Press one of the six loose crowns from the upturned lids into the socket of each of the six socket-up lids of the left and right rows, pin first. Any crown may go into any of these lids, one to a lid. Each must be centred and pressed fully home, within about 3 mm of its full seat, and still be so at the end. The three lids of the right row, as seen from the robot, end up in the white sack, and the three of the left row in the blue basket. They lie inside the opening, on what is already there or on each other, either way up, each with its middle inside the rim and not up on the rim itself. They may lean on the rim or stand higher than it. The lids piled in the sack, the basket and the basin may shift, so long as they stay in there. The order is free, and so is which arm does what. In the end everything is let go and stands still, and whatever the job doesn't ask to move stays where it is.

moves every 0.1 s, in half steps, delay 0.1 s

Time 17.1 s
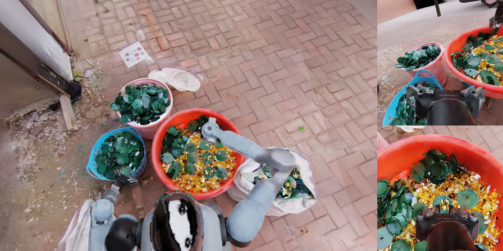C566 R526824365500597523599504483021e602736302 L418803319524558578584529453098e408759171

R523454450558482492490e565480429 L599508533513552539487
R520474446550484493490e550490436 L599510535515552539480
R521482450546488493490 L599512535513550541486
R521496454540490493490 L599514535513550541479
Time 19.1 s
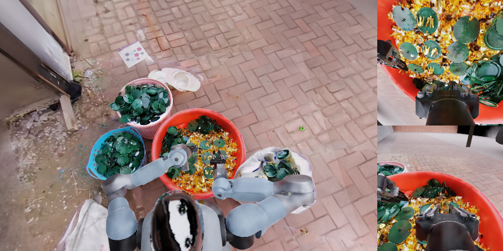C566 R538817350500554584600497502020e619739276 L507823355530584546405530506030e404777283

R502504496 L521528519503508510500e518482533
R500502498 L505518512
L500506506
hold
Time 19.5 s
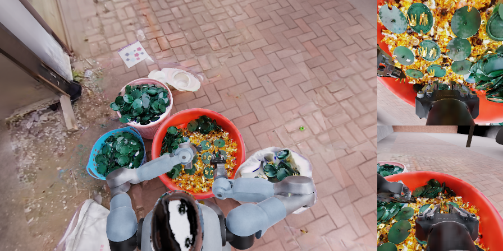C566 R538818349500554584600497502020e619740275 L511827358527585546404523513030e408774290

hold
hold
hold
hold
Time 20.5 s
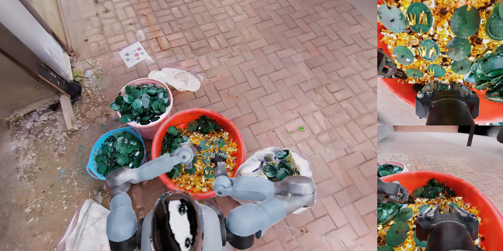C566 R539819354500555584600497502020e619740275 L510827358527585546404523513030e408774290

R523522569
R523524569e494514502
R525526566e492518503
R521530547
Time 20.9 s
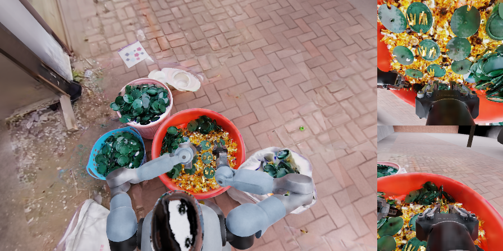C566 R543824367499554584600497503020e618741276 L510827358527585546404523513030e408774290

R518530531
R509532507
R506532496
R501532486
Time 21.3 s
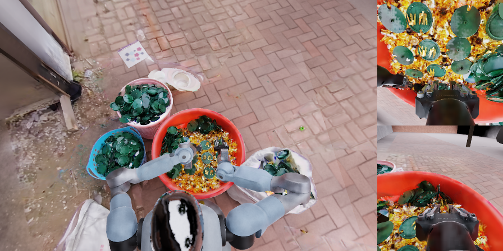C566 R546829372500554584600497502020e617743277 L510827358527585546404523513030e408774290

R503530486
R501526488
R501522488
R501524486
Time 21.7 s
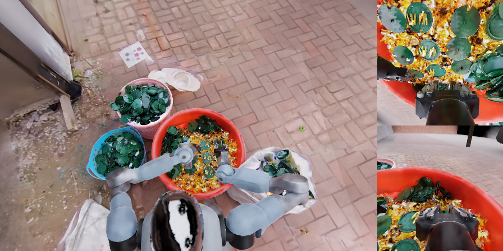C566 R546833371500553585600497502020e616745277 L510827358527585546404523513030e408774290

R501526484
R503526484
R503526484
R503524484
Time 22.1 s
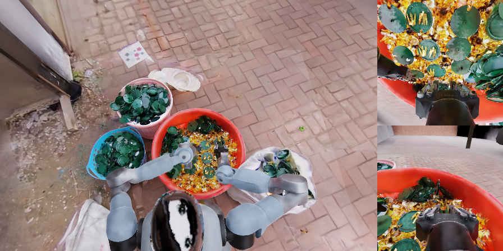C566 R546834371500552586600497502020e616746277 L510827358527585546404523513030e408774290

R505524482
R505524482e499508490
R505524482
R503496490494500498490
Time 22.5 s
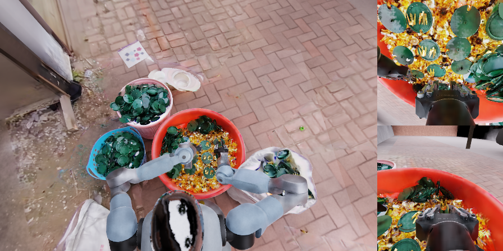C566 R546834371500551586600497502020e616746277 L510827358527585546404523513030e408774290

R500466498494500498490
R498446504
R491438511
R493460509
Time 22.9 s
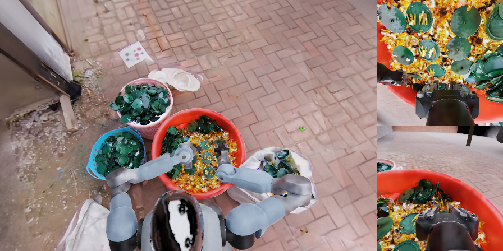C566 R546830370500554584600496502020e618743275 L510827358527585546404523513030e408774290

R494484502
hold
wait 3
R500504498504504498490
R500506500508510495490
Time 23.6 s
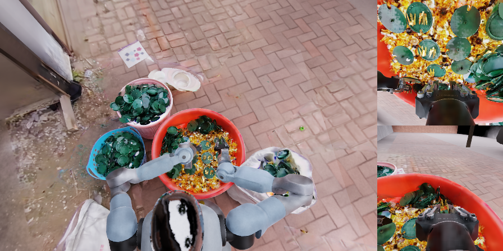C566 R546825372500554584600497502020e618741275 L510827358527585546404523513030e408774290

R496526496513518491490
R500540496519526489490
R497548488510516493490
R501540490
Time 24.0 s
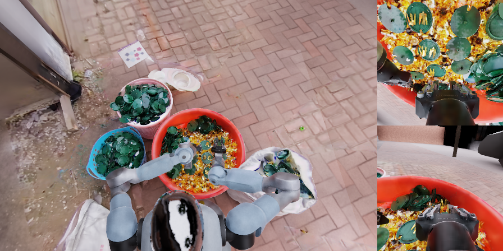C566 R545829371515544589599491487020e610753280 L510827358527585546404523513030e408774290

R508524495e497520482
R501522492e499520480
R503522490
R502520494
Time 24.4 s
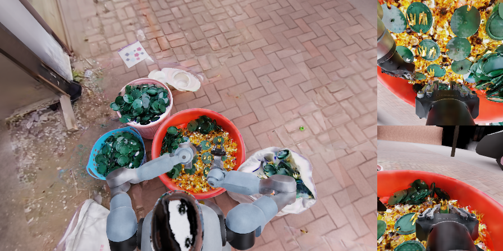C566 R546834370517544588599490486020e608757278 L510827358527585546404523513030e408774290

R500516494
R500516494
R500512496e499514486
R500512496e499514484
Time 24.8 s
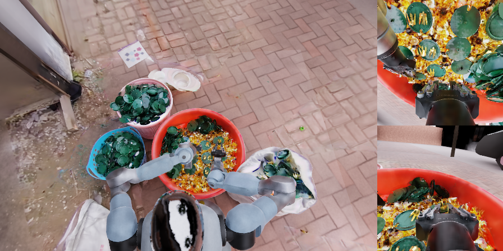C566 R547836369517543589599491486020e608758277 L510827358527585546404523513030e408774290

R500510494
R500510494
R500510494
R500510494
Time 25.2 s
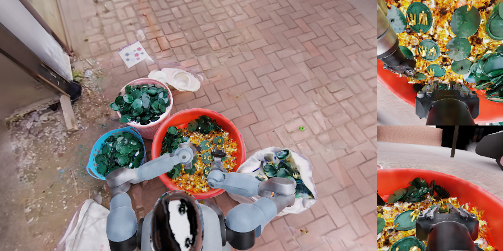C566 R547837369517542589599491486020e608759276 L510827358527585546404523513030e408774290

R498496498
R496482504
R495454510
R495426518
R493434519e513490487
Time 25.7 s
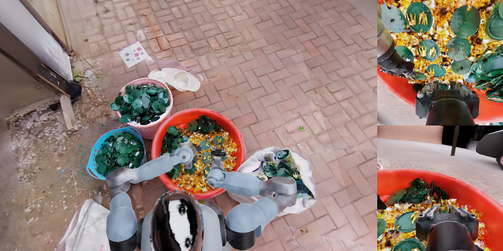C566 R547832369517544588598490486020e609758276 L510827358527585546404523513030e408774290

R493456513e507500483
R496482502
R498490502
R500496502
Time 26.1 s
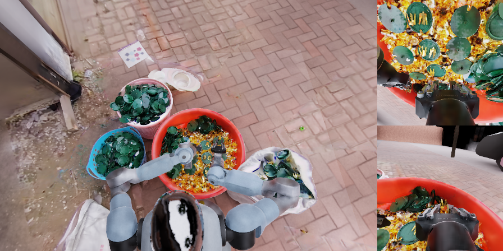C566 R546825371517544588599490486020e611756274 L510827358527585546404523513030e408774290

R500496502
R500496502
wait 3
R500492502498494498490
R502486500498490496490
R502482502493470488490
R498486498487452481490
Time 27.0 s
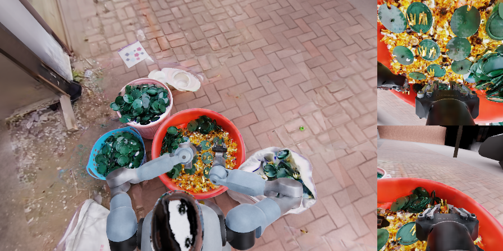C566 R546823371511545589599488494020e614752273 L510827358527585546404523513030e408774290

R510484499486446477490
R502484500484442477490 Le493488511
R508486499484444477490 Le491486511
R508484503487446479490e527438462
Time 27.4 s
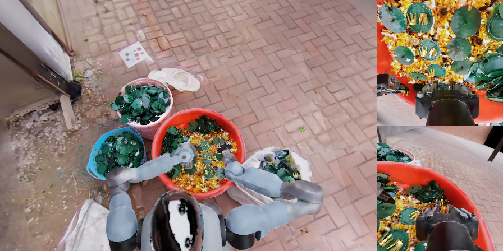C566 R545821370483556581590474536020e624735267 L511827358527585546404523513030e408773291

R512490503487448479490e518456471
R517490507489450479490
R517490507489452479490
R517490509489452479490
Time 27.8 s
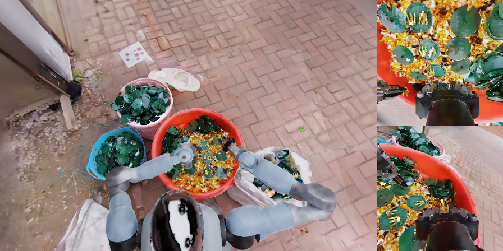C566 R545820368463568563563469571020e627725262 L510827358527585546404523514030e408773291

R515492511489450479490 L510504499502498500500e505492512
R517492513489450479490 L520506499502496500500e517494515
R513492511487448479490 L546516499500492502500
R515494511486444477490 L564524504502488502500
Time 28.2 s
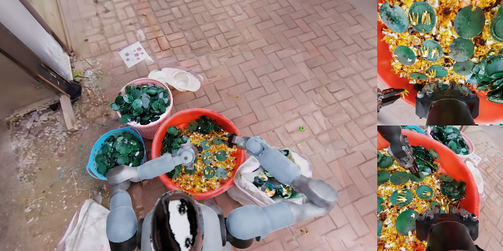C566 R546819367454580539526470592020e626723267 L513828358525584547403523511030e410772293

R513494511486444477490 L563534506500492500500
R515496511486444477490e463520577 L545544511498494502500
R513498509484442477490e455522581 L526548524e533494516
R511500511484444477490 L518554525e521492515
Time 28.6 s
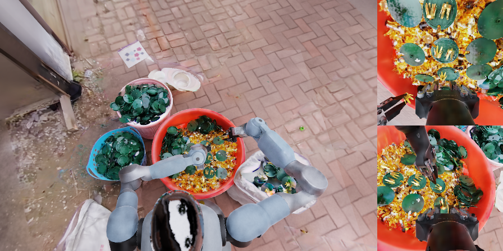C566 R548819365458590509479481596020e620726281 L525834360523584549403523506030e423775295

R513500511486444477490 L502542526
R513502509486444477490 L501528518
R513506507484444475490 L503514510
R511508507484442475490 L502508506
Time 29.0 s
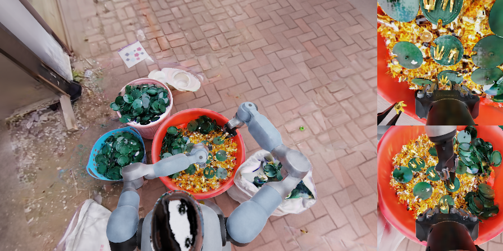C566 R550819365472595486443495582020e609727297 L527841364522585549403522505030e426774297

R511512507487450479490e427478571 L502502502502500500470
R512516505489458481490e430462563 L502500502502500500470e497488510
R516516505493472486490 L502500500500500500479e495486512
R510516505497486492490 L500498500500502500479
